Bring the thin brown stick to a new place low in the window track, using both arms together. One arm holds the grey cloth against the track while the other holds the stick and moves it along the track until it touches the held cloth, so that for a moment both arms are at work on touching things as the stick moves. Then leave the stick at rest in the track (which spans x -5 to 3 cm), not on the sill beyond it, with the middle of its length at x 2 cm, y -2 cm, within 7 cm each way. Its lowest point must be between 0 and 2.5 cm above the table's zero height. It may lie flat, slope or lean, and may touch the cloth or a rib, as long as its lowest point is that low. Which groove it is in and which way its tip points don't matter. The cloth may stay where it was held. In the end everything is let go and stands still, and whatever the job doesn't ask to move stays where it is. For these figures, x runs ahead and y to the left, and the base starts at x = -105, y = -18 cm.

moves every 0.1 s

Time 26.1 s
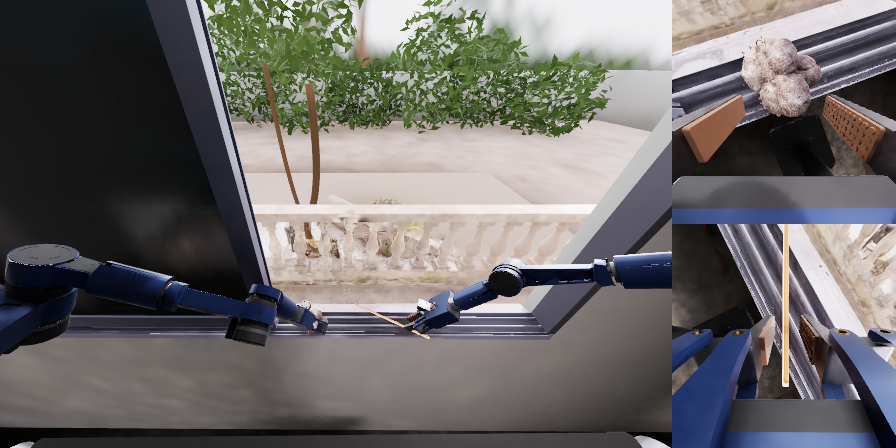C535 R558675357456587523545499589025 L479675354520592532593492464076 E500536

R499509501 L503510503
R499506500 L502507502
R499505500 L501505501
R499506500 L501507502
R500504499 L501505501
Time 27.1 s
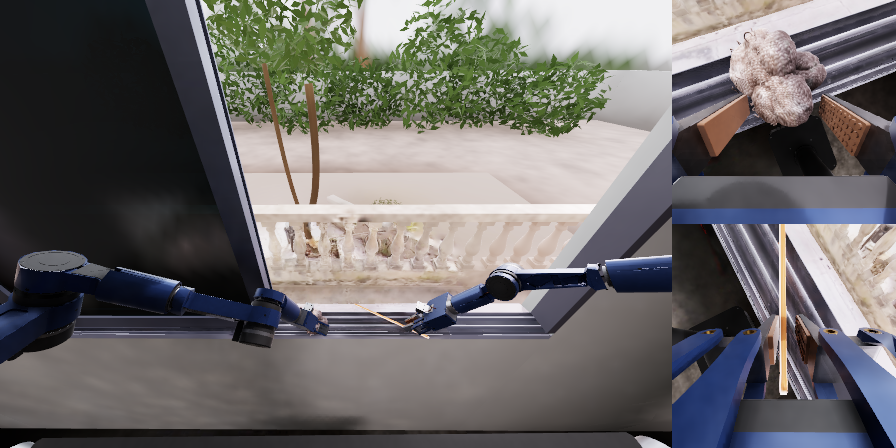C535 R557679358456586524546499589015 L480679355521592532593492463067 E500536

R500500500500500500491 L500500500499500500490
R500500500500500500494 L500500500500500500490
R500501499500500500495 L500501500500500500490
R500501499500500500495 L500501500499500500490
R500500499500500500495 L500499500500500500490
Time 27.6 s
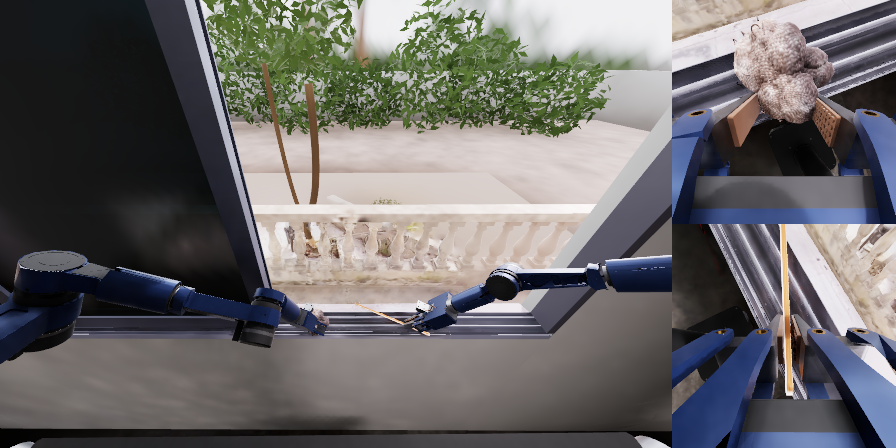C535 R558679359456586525546498589007 L480679355521593531593492463050 E500536

R499500499499500500495 L500499501500500500490
R499501499499500500505 L500501500500500500490
L500500500500500500495
L500500500500500500495
R500496499 L500500500500500500495
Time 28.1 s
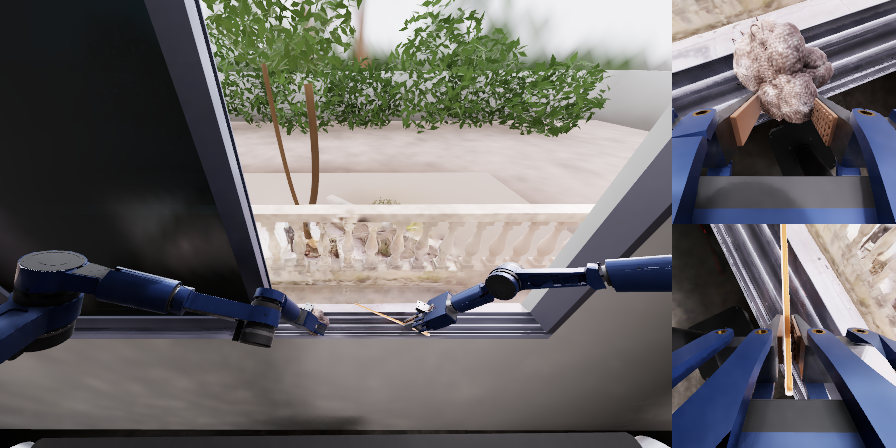C535 R557679358456587524545499589007 L480679355521593532593492463048 E500536

R500493499 L500500499500500500505
R501496500
R500498503500496499500
R500498505500491499500
R500497505500492499500
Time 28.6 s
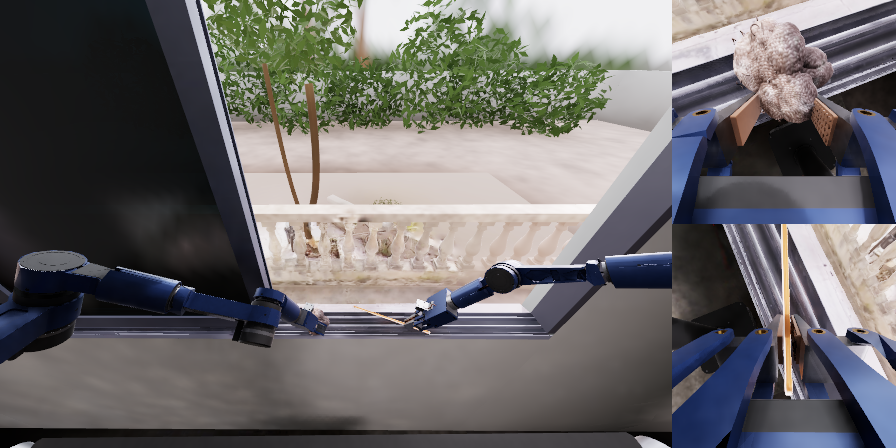C535 R557677358455587519537499593007 L480679355521593532593492463048 E500536

R500498504499493499500
R499498505500492499500
R500499505500493499500
R500499504499494499500
R499499503500495499500
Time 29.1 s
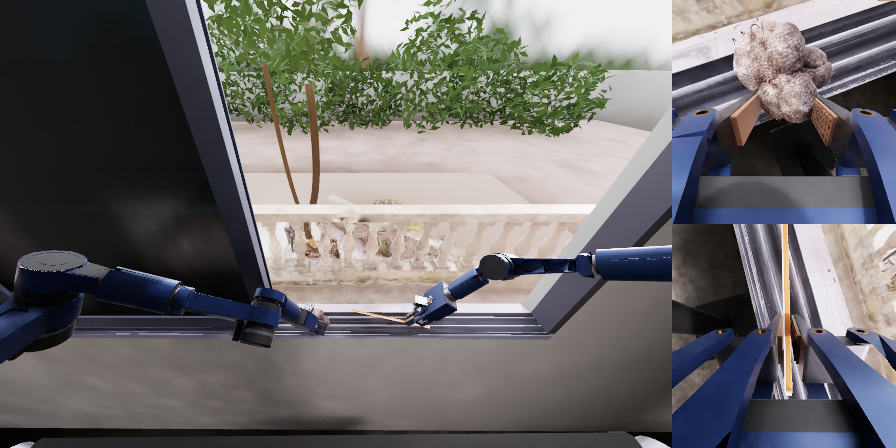C535 R557676360455588512525499597007 L480679355521593532593492463048 E500536

R499499503500495499500
R500500503500495499500
R499500503500495499500
R499500502500496499500
R500499503500496500500
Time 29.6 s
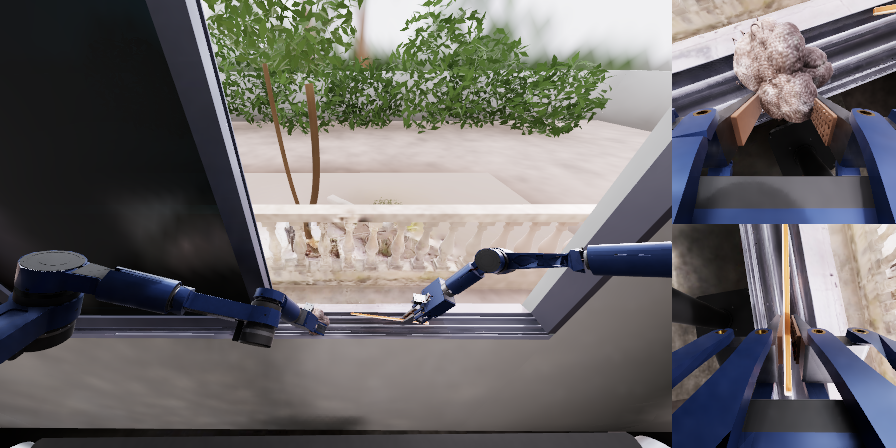C535 R557676361456589509517499599007 L480679355521593532593492463048 E500536

R500499503500496500500
R500500503500496499500
R500500501500497499500
R499500502500497500500
R500500502499496500500
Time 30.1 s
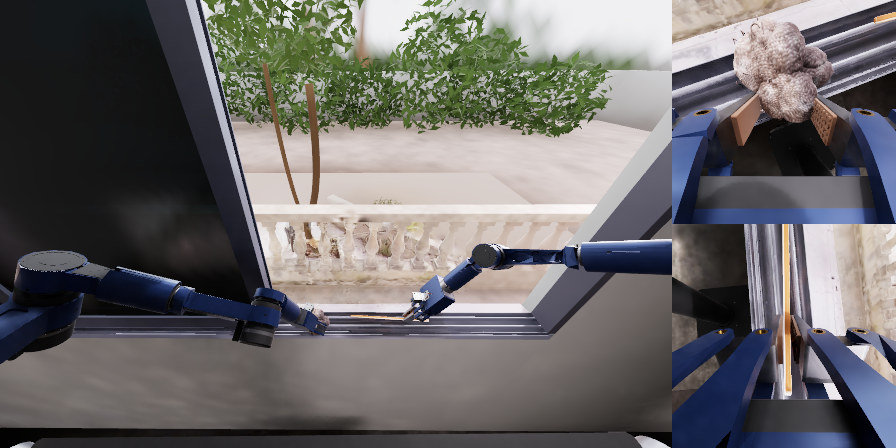C535 R557676362456590505509499600007 L480679355521593532593492463048 E500536

R500500502499496499500
R499500503500496499500
R499500503500496499500
R500500502500497500500
hold
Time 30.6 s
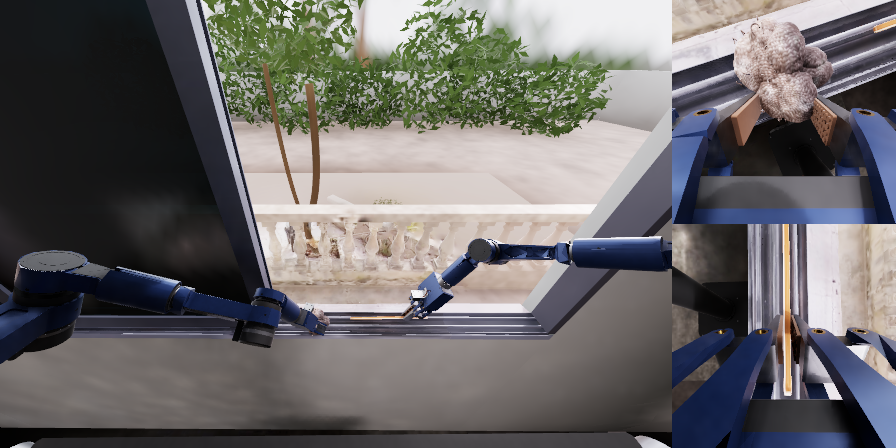C535 R557676364457590502502499600007 L480679355521593532593492463048 E500536

hold
hold
hold
R496501499
R493501498500500499500
R490501498
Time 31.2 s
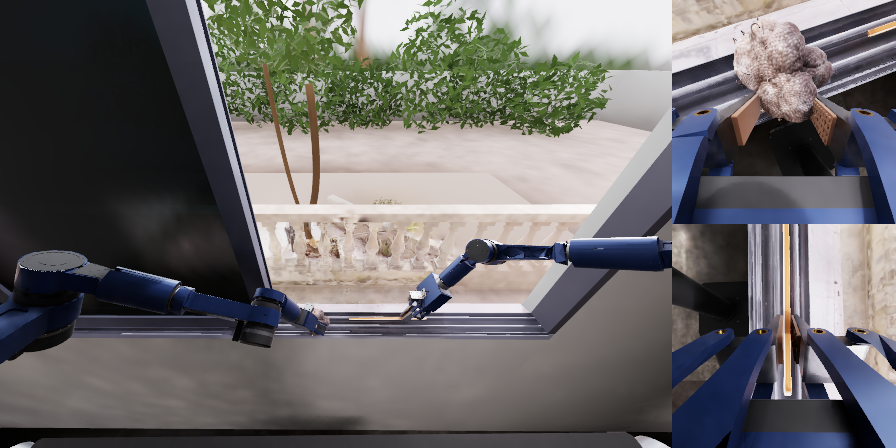C535 R556676363457591501502500600007 L480679355521593532593492463047 E500536

R488502500500500498500
R487502500500500497500
R486502500
R486502500500500498500
R487502500500500497500
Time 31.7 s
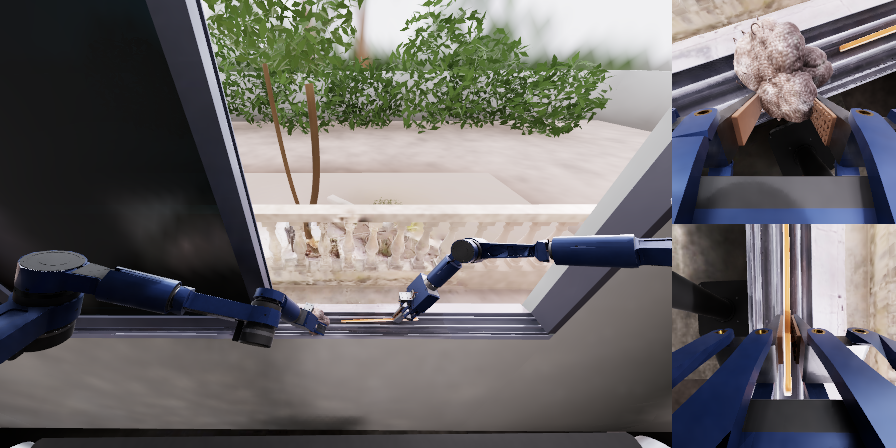C535 R548678363462592501503500600007 L480679355521593532593492463047 E500536

R486502501
R486502500500500498500
R487501499
R486500500
R487500500
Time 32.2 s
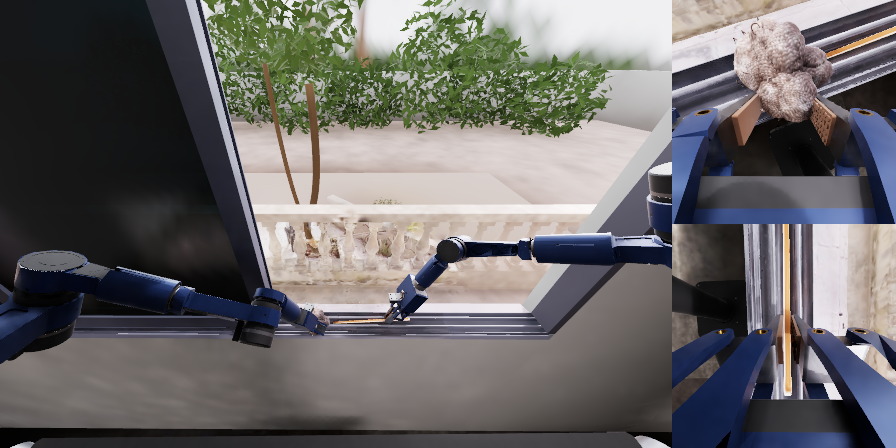C535 R541678363464593501503499600007 L480679355521593532593492463047 E500536

R487500500
R487500500
R487500500
R487500500
R487500500
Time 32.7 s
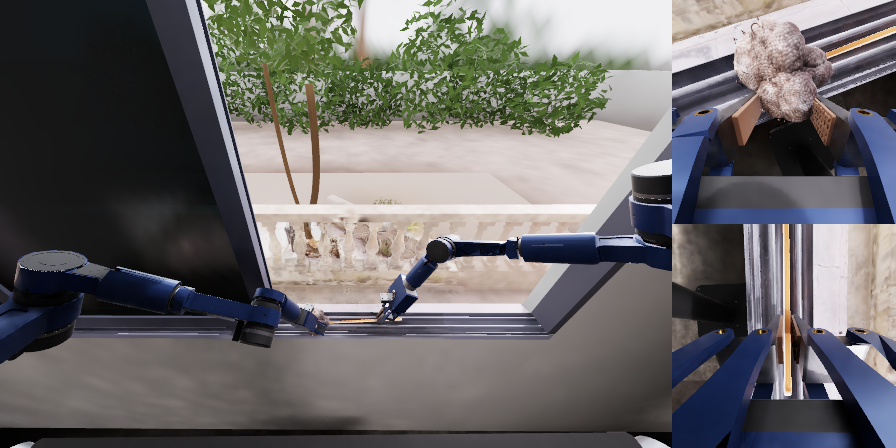C535 R534678363464593501503499600007 L480679355521593532593492463047 E500536

R487499500
R487498500
R487497500
R487495500
R488495500
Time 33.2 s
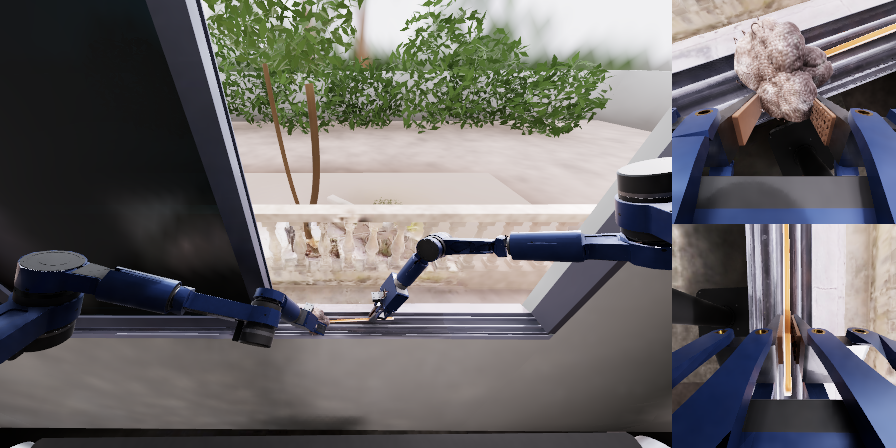C535 R528677363464593501503500600007 L480679355521593532593492463047 E500536

R487495501
R487496500
R487497500
R487498500
R488499500
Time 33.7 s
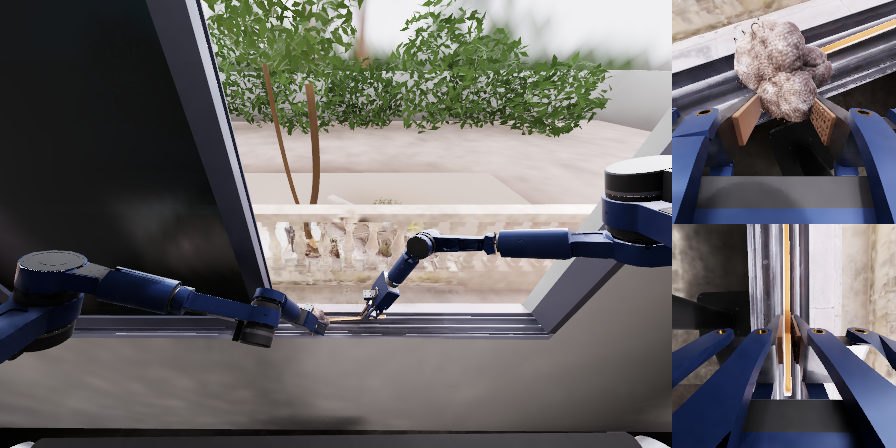C535 R521675363464593501503499600007 L480679355521593532593492463047 E500536

R493499500
R493499500
R492499500500500499500
R492500500
R492500500
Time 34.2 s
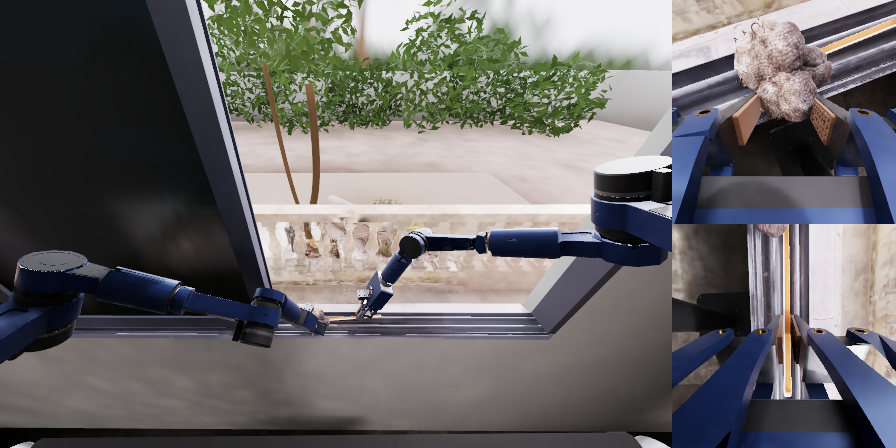C535 R517675363464593501502499600007 L480679355521593532593492463047 E500536

R493500500
R493500500
R494500500
R495501500500500501500 L500500500500500500505
R496503500 L500500501
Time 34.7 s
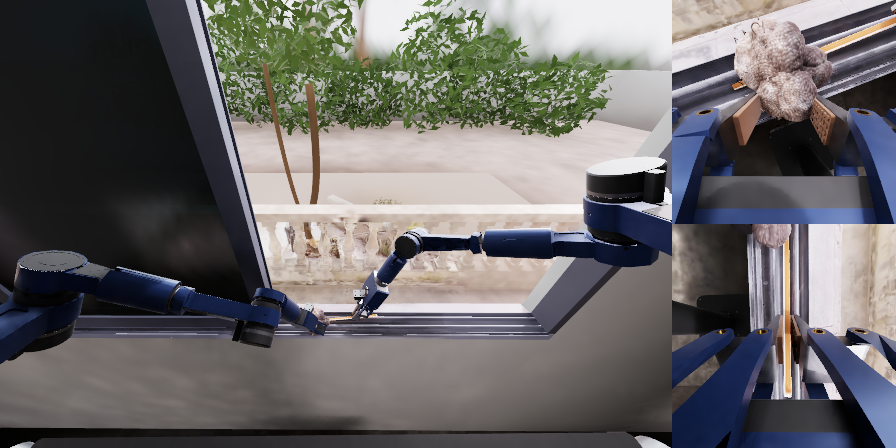C535 R514675364464593502502499600007 L480679355521593532593492463046 E500536

R497503500
R497502499500499501500
R497502500
R497502500
R498502500500500501500
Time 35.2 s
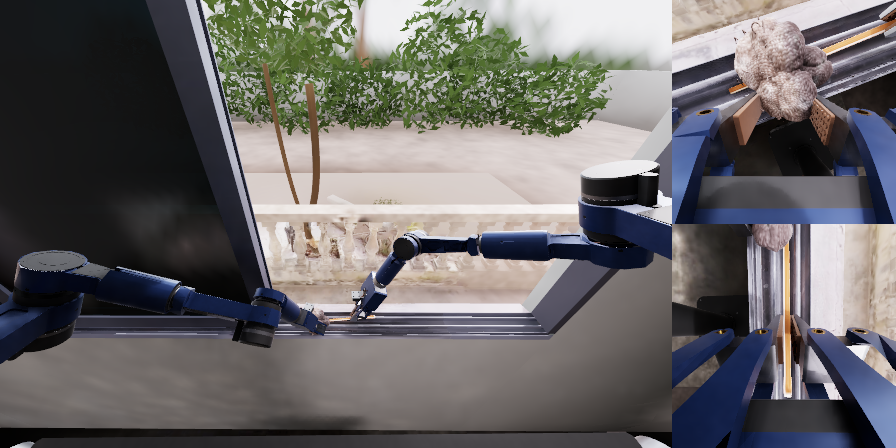C535 R512676363463593501502499600007 L480679355521593532593492463046 E500536

R498502500
R499502500
R499502500
R498502500500500501500
R498501500
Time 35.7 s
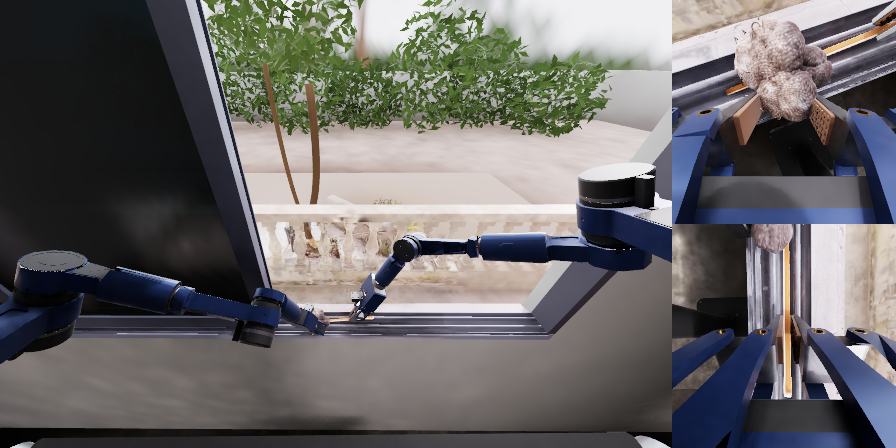C535 R512677364462592501502499600007 L480679355521593532593492463046 E500536

R499502500
R499502501
R498502500500500501500
R498502500
R499501500
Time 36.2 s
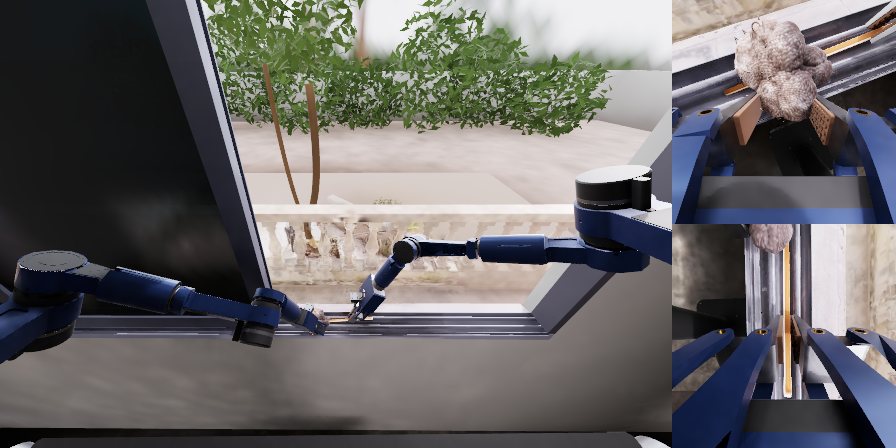C535 R511678364461592501502499600007 L480679355521593532593492463046 E500536

hold
hold
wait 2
R500500500500500501516 L500500500500500500514
R500500500500500501516 L500500500500500500514
R500501500500500500512 L500500500500500500511
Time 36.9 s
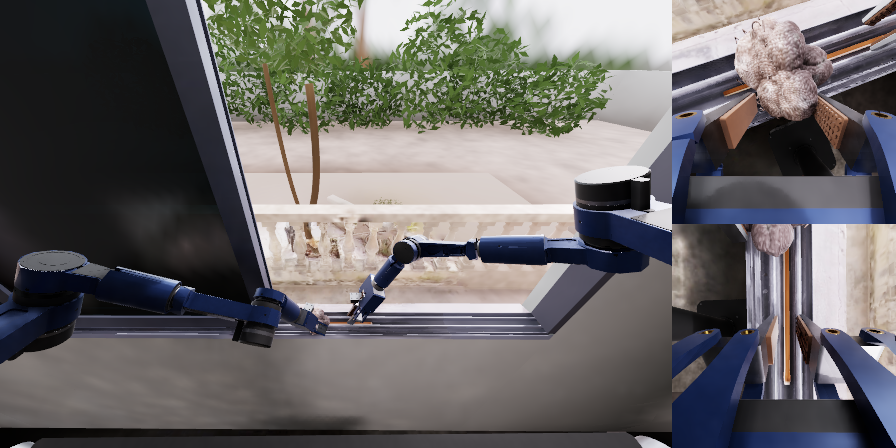C535 R510678363460592501502500600019 L480679355521593532593492463056 E500536

L500500499
hold
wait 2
R502496500 L499497499
R504492499 L498493498
R505489500 L497490497
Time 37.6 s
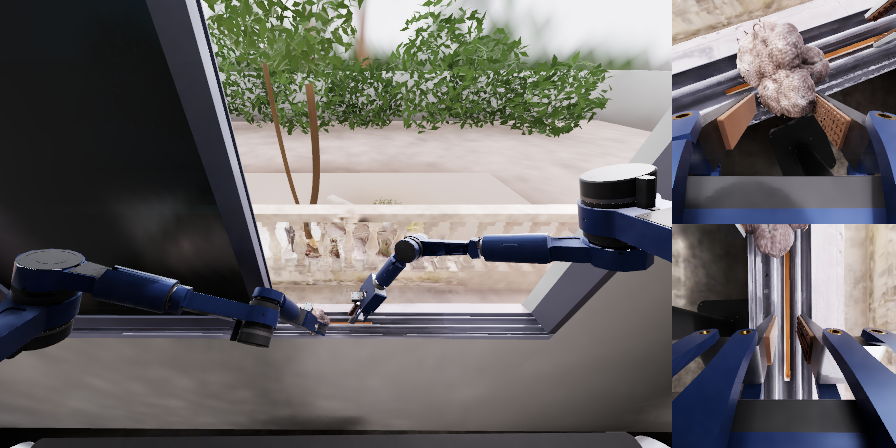C535 R511676363460592501502499600021 L480677354521592532592492463058 E500536

R505487501 L498488496
R503493501 L499494498
R503493500 L498493498
R505489499 L497489496
R504493501 L499493498
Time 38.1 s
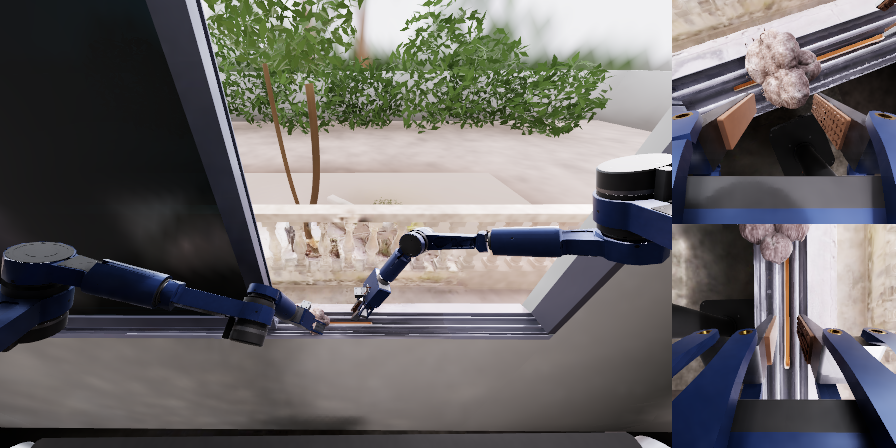C535 R513671363460592501502499600021 L479672353521592532592492463058 E500536

R503493499 L499492498
R504489497 L497488496
R503494499 L498493498
R503494498 L498493498
R504490496 L498489496
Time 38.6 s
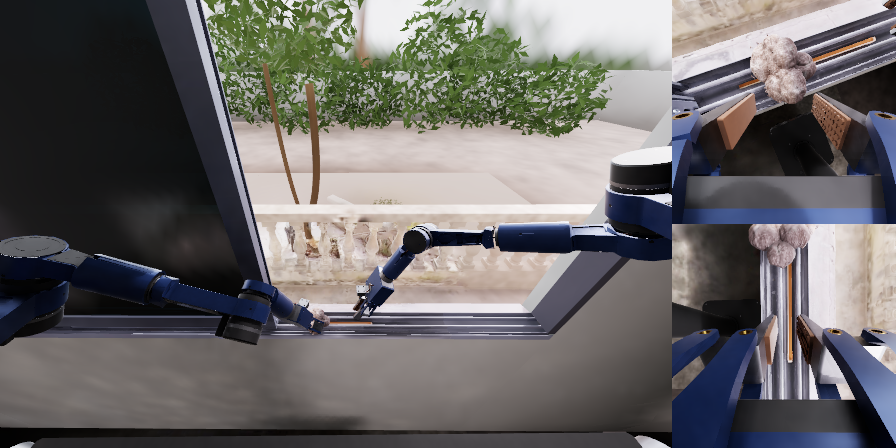C535 R515668362460592501502500600021 L478669351521592532592492463058 E500536

R503493499 L499492498
R503495499 L499495499
R503493497 L498494498
R502496498 L499496499
hold
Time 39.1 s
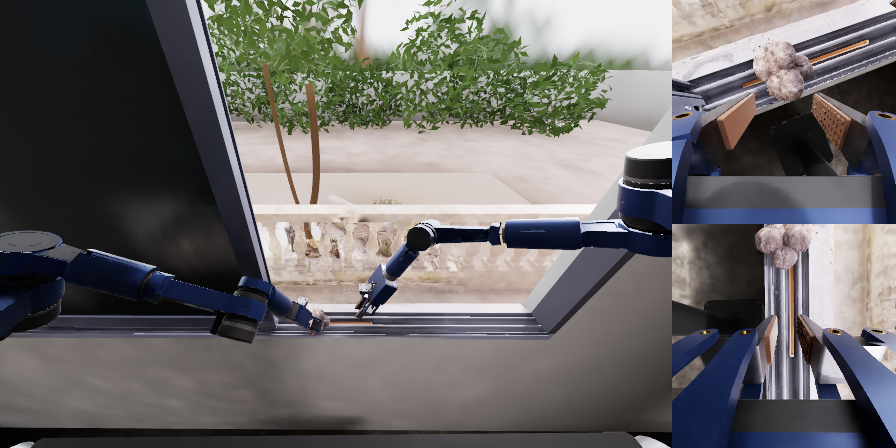C535 R516664361460592501502500600021 L477665350521592532592492463058 E500536

hold
hold
hold
hold
hold
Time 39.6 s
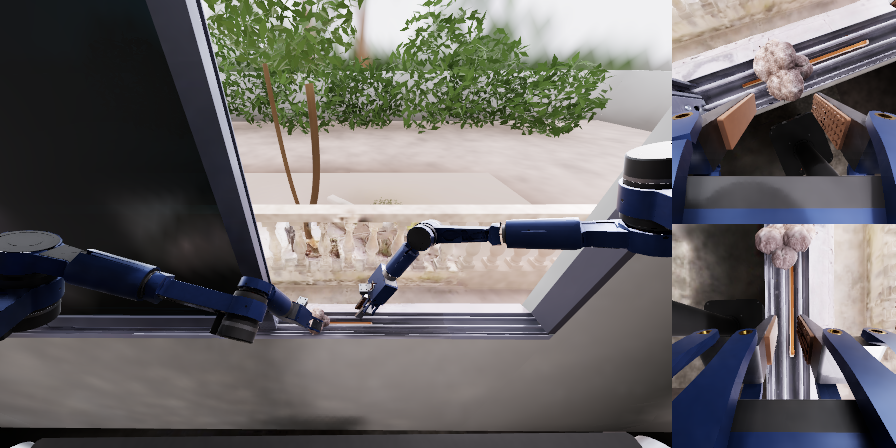C535 R516664361460592501502500600021 L477665350521592532592492463058 E500536

hold
hold
hold
hold
hold
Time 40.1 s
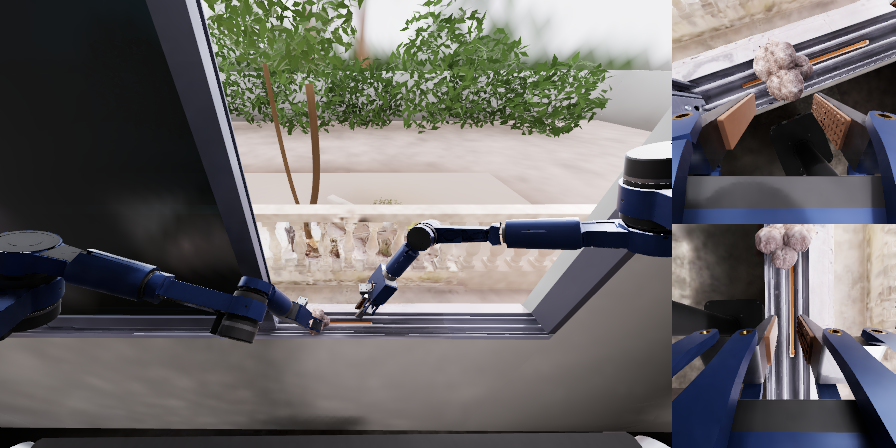C535 R516664361460592501502500600021 L477665350521592532592492463058 E500536

hold
hold
hold
hold
hold
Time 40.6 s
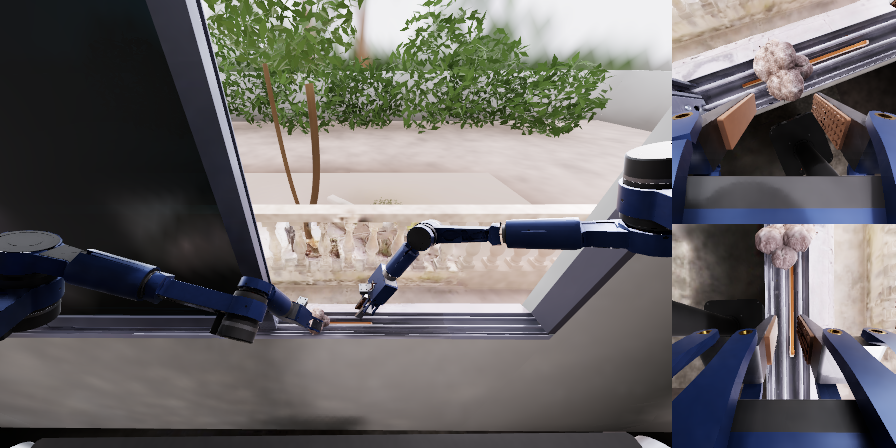C535 R516664361460592501502500600021 L477665350521592532592492463058 E500536

done
